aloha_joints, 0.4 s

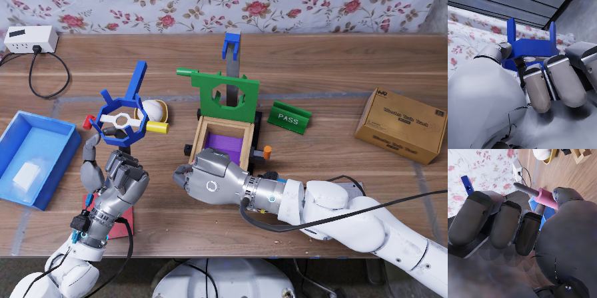R joints -39 -55 -44 -126 -90 17 -3, 452 54 185, 70 29 -65, -16 -82 -54, 15, tips -43 -148 232, -42 -173 232, -19 -143 134, -1 -140 129, 18 -149 122. L joints 75 46 17 -107 -137 18 -32, 483 217 306, 43 11 90, 41 -91 -8, 2, tips -51 159 219, -52 169 221, -29 149 127, -8 150 123, 8 157 114. Camera 149 -4 863, 46 -1 -89, -4 -100 -1
[1.307, 0.809, 0.290, -1.865, -2.391, 0.314, -0.565, 0.02, -0.051, 0.159, 0.219, -0.052, 0.169, 0.221, -0.029, 0.149, 0.127, -0.008, 0.150, 0.123, 0.008, 0.157, 0.114, -0.682, -0.959, -0.771, -2.207, -1.570, 0.305, -0.057, 0.16, -0.043, -0.148, 0.232, -0.042, -0.173, 0.232, -0.019, -0.143, 0.134, -0.001, -0.140, 0.129, 0.018, -0.149, 0.122]

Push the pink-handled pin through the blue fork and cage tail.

[1.307, 0.809, 0.290, -1.865, -2.391, 0.314, -0.564, 0.00, -0.051, 0.159, 0.219, -0.052, 0.169, 0.221, -0.029, 0.149, 0.127, -0.008, 0.150, 0.123, 0.008, 0.157, 0.114, -0.540, -0.939, -0.689, -2.124, -1.188, 0.441, 0.084, 0.00, -0.043, -0.148, 0.232, -0.042, -0.173, 0.232, -0.019, -0.143, 0.134, -0.001, -0.140, 0.129, 0.018, -0.149, 0.122]
